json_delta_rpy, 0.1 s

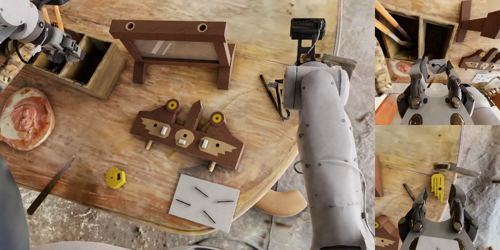R 592 -155 54, 56 7 -82, 13 -99 1, 55. L 497 395 168, 15 0 -99, 4 -100 1, 42. Camera 179 -161 851, 26 30 -92, 27 -94 -23

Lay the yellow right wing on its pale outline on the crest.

{"right": {"grip": 0.46}, "left": {"position": {"x": 0.4, "y": 0.7, "z": -12.5}, "rotation": {"roll": -0.1, "pitch": 0.0, "yaw": 0.4}, "grip": 0.00}}
